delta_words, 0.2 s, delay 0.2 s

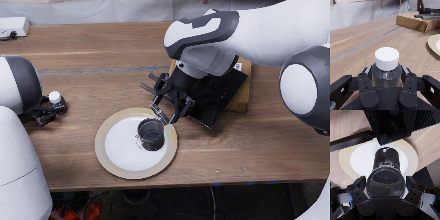R -2 843 600, -45 83 -33, 60 1 -80, 73. L -365 928 693, 71 37 59, 64 0 -77, 49. Camera 970, 0 81 58, 100 0 0

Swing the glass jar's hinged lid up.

R left 5 down 5 away 4 tipnear 7 ccw 1 tipleft 8 close 40 L right 0 tipaway 0 close 40
